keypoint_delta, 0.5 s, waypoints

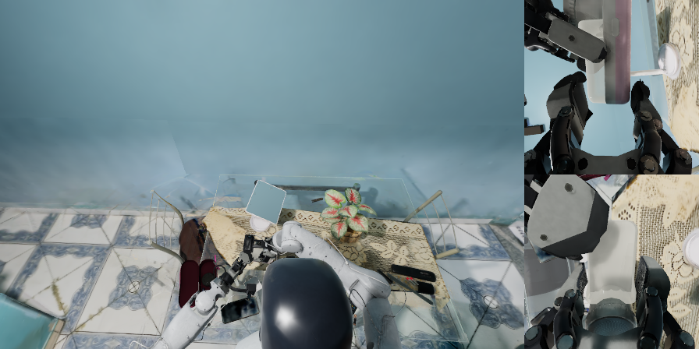R -49 1080 519, -57 81 12, 10 -8 99, 58. L -93 1085 506, 65 2 76, -15 98 10, 48. Camera 1281, -2 74 68, 100 3 0

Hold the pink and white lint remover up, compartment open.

R502501501503496542496503460 L501498500497524502504477497
